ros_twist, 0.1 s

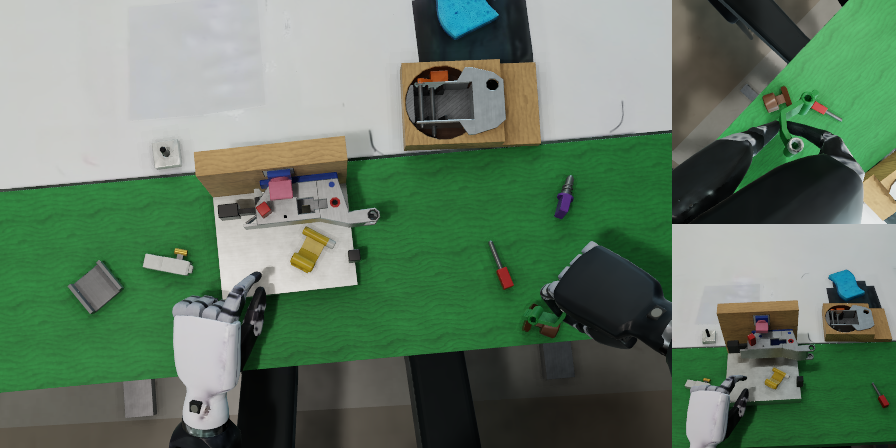R 331 -237 127, -7 13 -99, 68 73 4, 3, tips 7 102 170, 9 127 182, -6 94 121, -25 98 124, -43 98 120. L 385 109 86, 72 -58 -39, 55 13 82, 21, tips 4 119 162, 5 164 168, 14 113 108, 34 116 106, 51 119 104. Camera 306 23 1218, 13 -1 -99, -5 -100 0

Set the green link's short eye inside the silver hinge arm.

right_twist: {linear: {x: 0.039, y: 0.022, z: 0.008}, angular: {x: 0.41, y: 0.03, z: -0.26}}
right_gripper: {position: 0.000}
right_thumb: {thumb_x: 0.000, thumb_y: 0.000, thumb_z: 0.000}
right_index: {index_x: 0.000, index_y: 0.000, index_z: 0.000}
right_middle: {middle_x: 0.000, middle_y: 0.000, middle_z: 0.000}
right_ring: {ring_x: 0.000, ring_y: 0.000, ring_z: 0.000}
right_little: {little_x: 0.000, little_y: 0.000, little_z: 0.000}
left_twist: {linear: {x: 0.000, y: 0.000, z: 0.000}, angular: {x: 0.00, y: 0.00, z: 0.00}}
left_gripper: {position: 0.027}
left_thumb: {thumb_x: 0.000, thumb_y: 0.000, thumb_z: 0.000}
left_index: {index_x: 0.000, index_y: 0.000, index_z: 0.000}
left_middle: {middle_x: 0.000, middle_y: 0.000, middle_z: 0.000}
left_ring: {ring_x: 0.000, ring_y: 0.000, ring_z: 0.000}
left_little: {little_x: 0.000, little_y: 0.000, little_z: 0.000}
